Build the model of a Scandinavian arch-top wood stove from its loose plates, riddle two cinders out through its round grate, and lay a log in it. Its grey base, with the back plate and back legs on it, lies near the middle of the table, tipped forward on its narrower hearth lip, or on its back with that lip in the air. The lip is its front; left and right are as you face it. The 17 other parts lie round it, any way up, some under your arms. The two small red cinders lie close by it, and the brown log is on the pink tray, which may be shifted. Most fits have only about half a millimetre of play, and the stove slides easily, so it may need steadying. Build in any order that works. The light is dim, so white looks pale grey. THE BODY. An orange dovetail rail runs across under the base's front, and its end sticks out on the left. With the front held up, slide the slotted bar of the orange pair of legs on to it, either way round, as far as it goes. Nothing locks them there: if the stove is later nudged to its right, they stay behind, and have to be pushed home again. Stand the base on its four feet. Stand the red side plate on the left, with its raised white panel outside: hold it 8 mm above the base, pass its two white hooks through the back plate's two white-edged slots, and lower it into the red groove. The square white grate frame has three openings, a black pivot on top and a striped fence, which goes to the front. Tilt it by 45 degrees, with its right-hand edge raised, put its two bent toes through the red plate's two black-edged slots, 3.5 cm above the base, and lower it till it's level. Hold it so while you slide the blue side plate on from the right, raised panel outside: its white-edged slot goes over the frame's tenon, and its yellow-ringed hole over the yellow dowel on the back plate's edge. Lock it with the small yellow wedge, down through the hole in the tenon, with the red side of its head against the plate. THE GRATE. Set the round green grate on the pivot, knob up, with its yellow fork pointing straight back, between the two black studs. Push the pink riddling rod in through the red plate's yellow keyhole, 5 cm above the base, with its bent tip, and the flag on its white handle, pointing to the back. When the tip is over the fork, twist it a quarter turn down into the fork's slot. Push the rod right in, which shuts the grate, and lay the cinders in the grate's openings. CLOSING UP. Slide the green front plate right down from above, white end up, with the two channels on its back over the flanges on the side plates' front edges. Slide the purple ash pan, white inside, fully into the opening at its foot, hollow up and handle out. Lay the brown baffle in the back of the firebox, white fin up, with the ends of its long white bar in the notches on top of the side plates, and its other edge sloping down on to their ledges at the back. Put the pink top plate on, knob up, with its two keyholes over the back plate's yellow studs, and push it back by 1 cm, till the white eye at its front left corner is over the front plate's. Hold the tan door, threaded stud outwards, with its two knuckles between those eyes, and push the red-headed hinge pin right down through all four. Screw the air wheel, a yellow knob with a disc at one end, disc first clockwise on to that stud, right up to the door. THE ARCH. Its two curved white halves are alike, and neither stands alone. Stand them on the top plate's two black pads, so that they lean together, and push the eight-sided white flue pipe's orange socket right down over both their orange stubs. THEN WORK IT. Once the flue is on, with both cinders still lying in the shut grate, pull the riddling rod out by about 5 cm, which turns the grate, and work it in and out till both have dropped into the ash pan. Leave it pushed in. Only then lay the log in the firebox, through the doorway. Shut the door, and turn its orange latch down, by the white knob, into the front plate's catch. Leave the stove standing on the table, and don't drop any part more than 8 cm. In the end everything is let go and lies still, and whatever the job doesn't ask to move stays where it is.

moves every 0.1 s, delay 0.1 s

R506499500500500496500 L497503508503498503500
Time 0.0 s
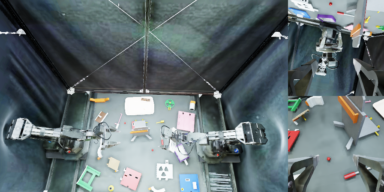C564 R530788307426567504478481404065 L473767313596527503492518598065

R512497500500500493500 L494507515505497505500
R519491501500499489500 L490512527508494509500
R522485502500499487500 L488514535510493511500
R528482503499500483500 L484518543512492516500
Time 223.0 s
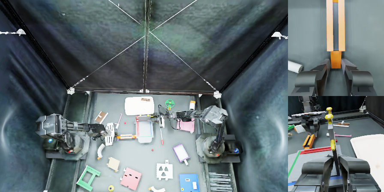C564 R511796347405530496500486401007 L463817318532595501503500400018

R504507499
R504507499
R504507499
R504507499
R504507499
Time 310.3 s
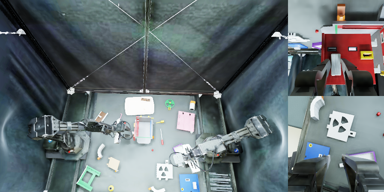C564 R566777270479595479528485405022 L490786323586551494508499600018

R516504493514485486500 L501499505
R513503494512487488500 L501499504
R510504495511490491500 L501498505
R508503495509491492500 L501499504
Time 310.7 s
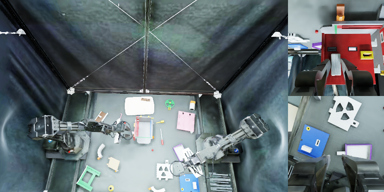C564 R571778269492599490540494409022 L490786323586551494507499600018

R506503495507493494500 L501499504
R505503496505495495500 L501499504
R504504497503497496500 L501499504
R502505497502498496500 L501499504
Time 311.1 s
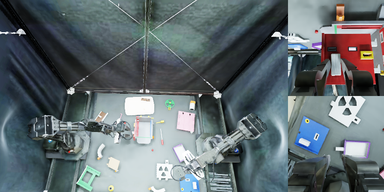C564 R573778268497600497547499412022 L490786323586551494507499600018

R501504497501499497500 L501499504
R501504497501499497500 L501499503
R501504497 L500499503
R502504497 L500500503
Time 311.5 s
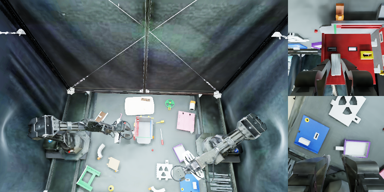C564 R573778268498600497547499412022 L490786323586551495507499600018

R502503497 L500500502
R502503497
R501504497 L500500502
R501504497 L500500502
R501504497
R501504497 L500500502
R501503497 L500500502
R501503498 L500500502
R501503498 L500500502
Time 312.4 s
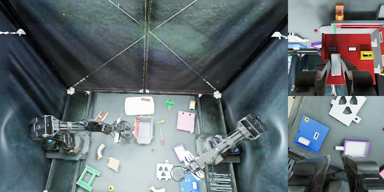C564 R573778268498600498547499412022 L490786324586551495506499600018

R501502498
R502502498
R501502498
R501502498
R501502497
R501503498
R502503498
R502503498
R499504502500501502500
R496505506499502505500
R493506512498504510500
R490508518498506513500
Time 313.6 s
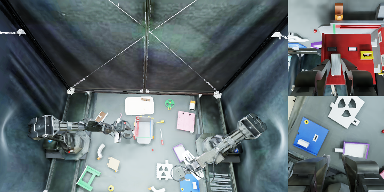C564 R571779269491600496547501412022 L490786324586551495506499600018

R486509525497508518500
R483511529497509520500
R481511532497509521500
R480512534498509522500
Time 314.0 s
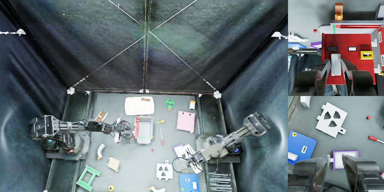C564 R565780277469595494539507408022 L490786324586551495506499600018

R477513537499510522512
R476514539500511521512
R473515545501512521507
R471517549502512520500
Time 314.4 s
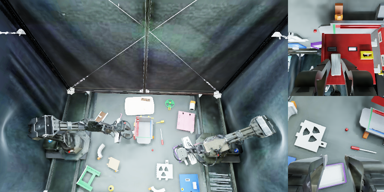C564 R554782292440580499522516404033 L490786324586551495506499600018

R467518555501512519500
R465521558500512517500
R464522562498511515500
R465522561495509514500
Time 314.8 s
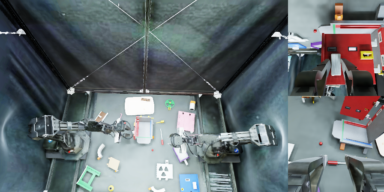C564 R540786313422562511503521402034 L490786324586551495506499600018

R465522559491505515500
R463520559489502517500
R468515549489500516492
R474513541489499514492
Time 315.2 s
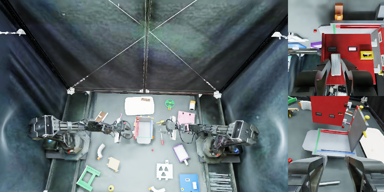C564 R529791331413549509496512401032 L490786324586551495506499600018

R481510529491499512495
R485508523492499510500
R490507517493499507500
R493506514495499505500
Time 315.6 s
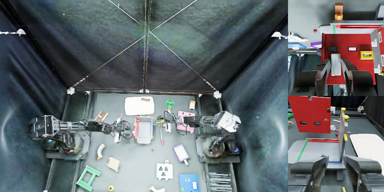C564 R521793342407535503498502400026 L490786324586551495506499600018

R497505508497500503500
R500504504497501501500
R501503502
R502503502
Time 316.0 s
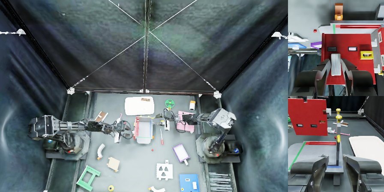C564 R520794344406533501499500400026 L490786324586551495506499600018

R502504502
R502504502
R503504502
R502503503
R502503503
R503503502
R503503502
R502503502
R503504502
R502503502
R502503503
R502503502
R503504502
R503504502
R502503502
R502503501
R502502501
R502502501
R495505500
R489508500499501500500
R487508499
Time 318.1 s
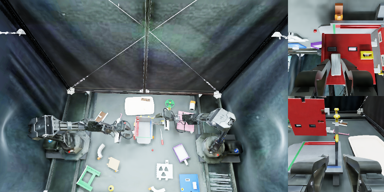C564 R519795345406533502497499400026 L490786324586551495506499600018

R486506496
R488506497
R492505497
R493505497
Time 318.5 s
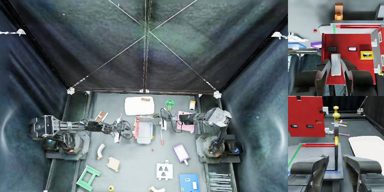C564 R515796345405532502497499400026 L490786324586551495506499600018

R492505497
R492505497
R494504497
R497502498
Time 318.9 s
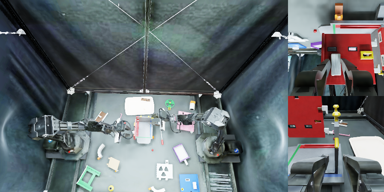C564 R512797345405533502497499400026 L490786324586551495506499600018

R500503499
R500502500
hold
hold
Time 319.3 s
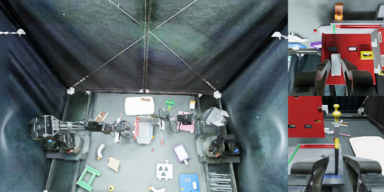C564 R512797345405533502498499400026 L490786324586551495506499600018

hold
R501502500
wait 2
R501501500500500500474
R501501500499501500474
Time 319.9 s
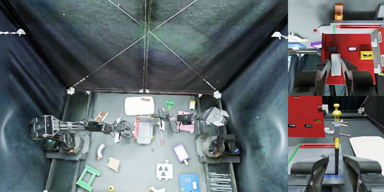C564 R512797345406533502498499400020 L490786324586551495506499600018

R500500500500500500487
R500500499500500500495
R501501499500500500495
R500500499500500500495
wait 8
L501503502
L503505504
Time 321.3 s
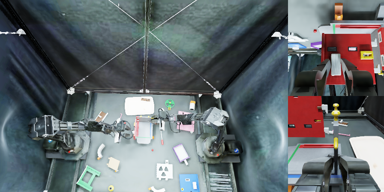C564 R512797345406533502497499400006 L490786324586551495506499600018

L503504504
L504503504
L505504504
L505503504
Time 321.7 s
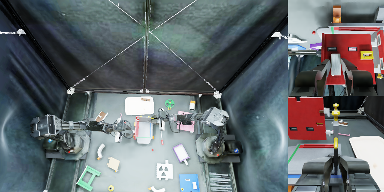C564 R512797345406533502497499400006 L491789325586551495506499600018

L505503504501500499490
L505504504
L505503504
L504501503
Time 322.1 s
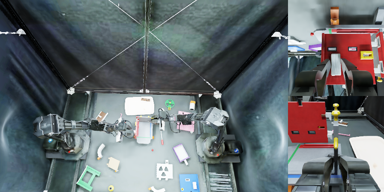C564 R512797345406533502497499400006 L492790326586551495506499600018

L502499502
L502499501
hold
hold
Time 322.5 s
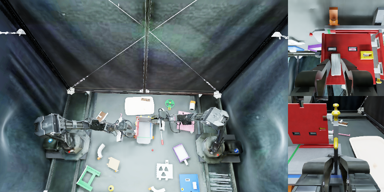C564 R512797345406533502497499400006 L493791327586551496506499600018

L501498500
L502497500
L501498500
hold
hold
hold
L501498500
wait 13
L500502501
L500503502
L499504504
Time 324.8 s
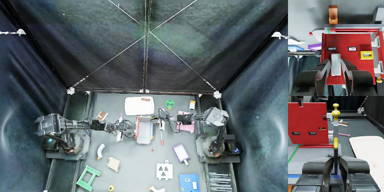C564 R512797345406533502497499400006 L493790327586550495506498600018

L499504506
L499504506
L499503505
L500503504
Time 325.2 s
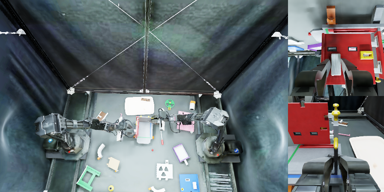C564 R512797345406533502497499400006 L493790328586550495507497600018

L501503503
L502503502
L503503500498500501490
L503503500
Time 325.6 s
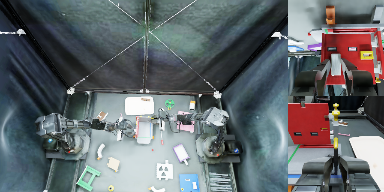C564 R512797345406533502497499400006 L494790328586550495507498600018

L503502501
L498503502
L494504502499498501490
L493504503
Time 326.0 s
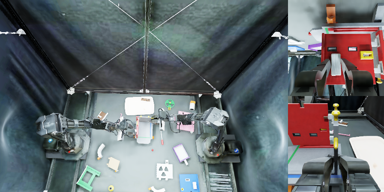C564 R512797345406533502497499400006 L495790328586550494508498600018

L492504502
L491504502
L491504502
L495503502
